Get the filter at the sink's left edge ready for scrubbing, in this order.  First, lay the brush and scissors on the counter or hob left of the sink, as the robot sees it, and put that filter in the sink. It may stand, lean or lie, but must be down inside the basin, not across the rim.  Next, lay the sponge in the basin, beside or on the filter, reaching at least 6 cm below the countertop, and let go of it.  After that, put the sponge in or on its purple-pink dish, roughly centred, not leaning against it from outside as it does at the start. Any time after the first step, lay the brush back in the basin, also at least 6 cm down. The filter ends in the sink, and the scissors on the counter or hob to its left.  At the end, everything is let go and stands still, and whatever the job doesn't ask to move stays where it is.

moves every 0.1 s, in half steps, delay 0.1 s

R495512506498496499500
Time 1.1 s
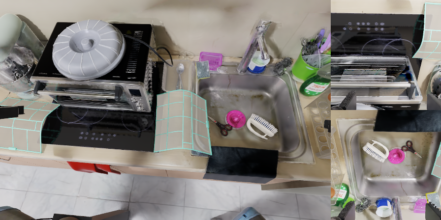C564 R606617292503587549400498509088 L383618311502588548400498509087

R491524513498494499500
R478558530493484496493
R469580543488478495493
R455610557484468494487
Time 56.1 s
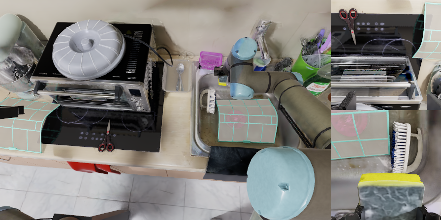C564 R565696388507595532401503515061 L383618311502588548400498509087

R437478625510506497490
R451494628510504497490
R478524615506502498490
R495538602
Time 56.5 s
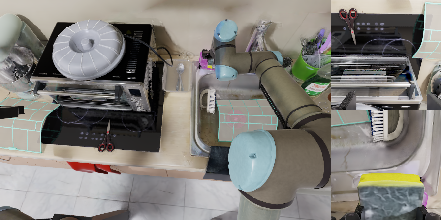C564 R554692410510592537402503518061 L383618311502588548400498509087

R509540570
R512530547
R508514519
R505506509
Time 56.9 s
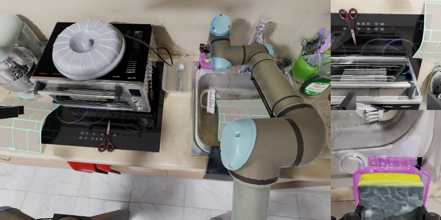C564 R555698423511592538402504519061 L383618311502588548400498509087

hold
hold
hold
R502508508
R502514514
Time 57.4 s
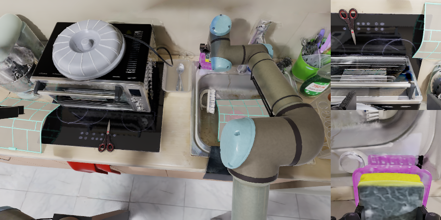C564 R555699423511592538402504519061 L383618311502588548400498509087

R502528522
R503534524502498499490
R503534518
R501526510
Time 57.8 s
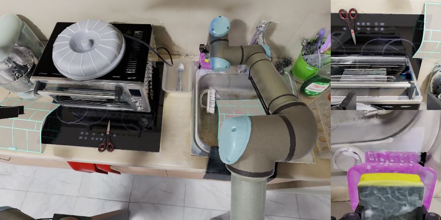C564 R555704427511592538402504518061 L383618311502588548400498509087

R501514502501500502519
R501508502501500502519
R500500500500500500519
R501496502500500500512
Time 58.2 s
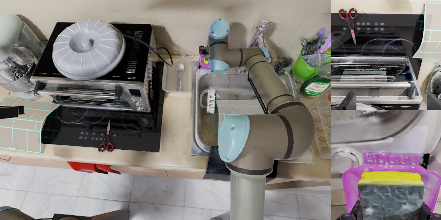C564 R555706427510592538402503518075 L383618311502588548400498509087

hold
hold
hold
hold
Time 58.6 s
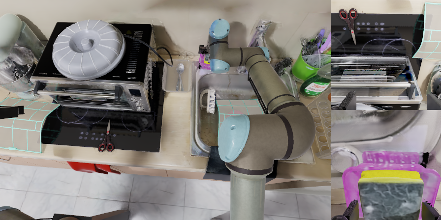C564 R555706428510592538402503518080 L383618311502588548400498509087

R501488498
R500476494
R498442480
R494416466
R487394437
R479392416
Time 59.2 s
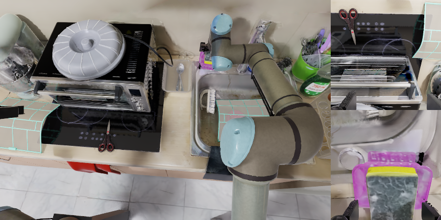C564 R555696423510592538402503518080 L383618311502588548400498509087

R479400410500500500506
R480412420502500499506
R485438444502500499507
R488456462
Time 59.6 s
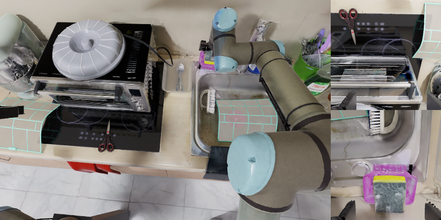C564 R552680409510592538402503518087 L383618311502588548400498509087

R495480485
R498490492
R498496499
R498496499
